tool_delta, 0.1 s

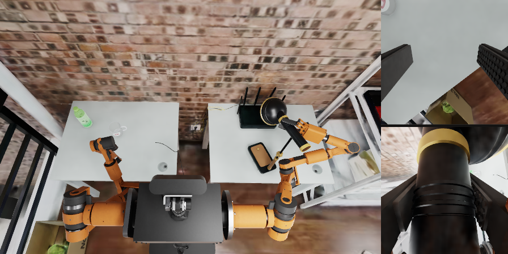R 484 984 549, -90 8 43, 2 99 -15, 43. L -415 1264 479, 0 97 24, 72 16 -68, 71. Camera 1449, 2 88 47, 100 -2 0

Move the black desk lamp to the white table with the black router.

R499500498500501500457 L500500500500500500500
